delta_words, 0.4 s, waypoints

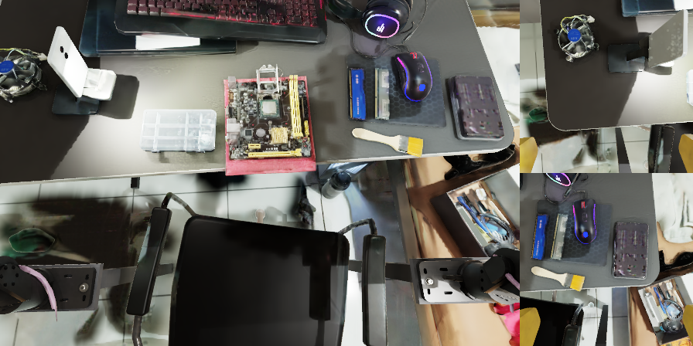R 434 239 229, -3 86 50, 100 1 4, 94. L -451 248 211, -2 89 46, 100 2 2, 94. Camera 559, 1 96 28, 100 -1 0

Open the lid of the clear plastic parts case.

R left 33 down 17 near 5 ccw 8 close 10 L right 26 down 10 away 5 tipnear 1 cw 8 tipleft 1
